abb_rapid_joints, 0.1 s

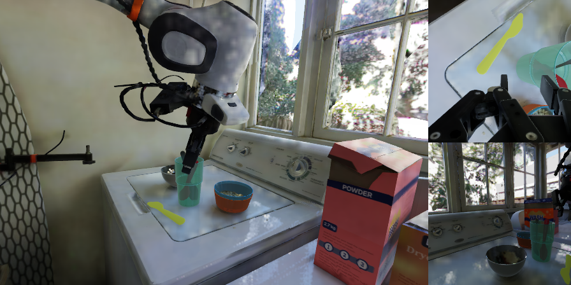R joints 2 -4 -17 -119 27 106 9, 508 -31 159, -1 48 -88, 58 72 38, 39. Camera 268 -498 301, 55 82 -16, 83 -55 5
MoveAbsJ [1.8,-3.7,-17.5,-118.8,26.7,105.6,9.4], vmax, fine, tool0;
g_MoveTo 38.5;

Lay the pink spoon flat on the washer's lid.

MoveAbsJ [4.2,-4.1,-14.6,-115.8,19.6,106.4,5.3], vmax, fine, tool0;
g_MoveTo 38.2;
